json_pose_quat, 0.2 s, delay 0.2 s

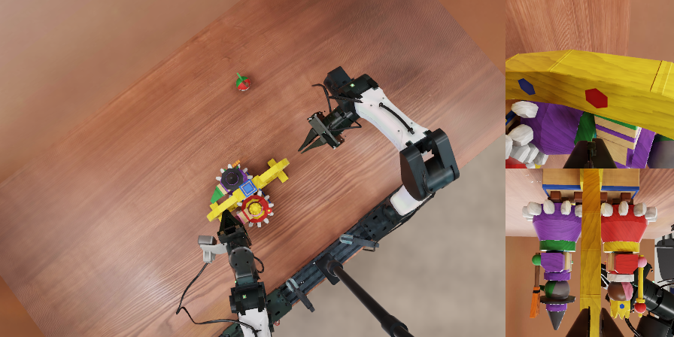R 293 -136 162, -2 88 -47, -100 -1 2, 5. L 284 129 134, 85 -28 -45, 44 -10 89, 0. Camera 253 65 1273, 7 -6 -100, -61 -79 0
{"right": {"position": [0.293, -0.136, 0.162], "rotation": [0.357, -0.606, 0.607, 0.371], "gripper": 0.005}, "left": {"position": [0.284, 0.129, 0.134], "rotation": [0.432, 0.678, 0.516, 0.296], "gripper": 0.000}}

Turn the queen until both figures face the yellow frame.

{"right": {"position": [0.293, -0.136, 0.161], "rotation": [0.356, -0.606, 0.607, 0.371], "gripper": 0.006}, "left": {"position": [0.252, 0.125, 0.150], "rotation": [0.336, 0.787, 0.360, 0.371]}}
